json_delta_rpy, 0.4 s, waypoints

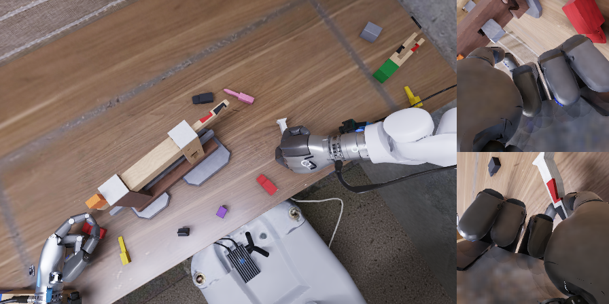R 451 -220 49, 48 -14 -86, -34 -94 -3, 10, tips -19 -154 230, -15 -168 230, -4 -138 138, 19 -142 130, 32 -145 124. L 529 260 104, 9 -97 -24, 97 14 -18, 0, tips -40 160 222, -40 166 222, -18 138 131, 4 142 127, 22 145 123. Camera 386 2 768, 18 -11 -98, -54 -84 0

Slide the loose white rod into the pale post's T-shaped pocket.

{"right": {"position": {"x": 0.1, "y": 148.1, "z": 53.3}, "rotation": {"roll": 1.8, "pitch": -0.4, "yaw": 19.0}, "grip": 0.00, "thumb": {"thumb_x": -0.1, "thumb_y": 0.2, "thumb_z": 0.1}}, "left": {"position": {"x": -80.5, "y": -98.8, "z": 77.8}, "rotation": {"roll": -11.8, "pitch": 3.6, "yaw": 6.3}, "grip": 0.02, "thumb": {"thumb_x": 0.1, "thumb_y": 0.2, "thumb_z": -0.2}, "index": {"index_x": 0.0, "index_y": -0.1, "index_z": 0.0}, "little": {"little_x": 0.0, "little_y": 0.1, "little_z": -0.2}}}
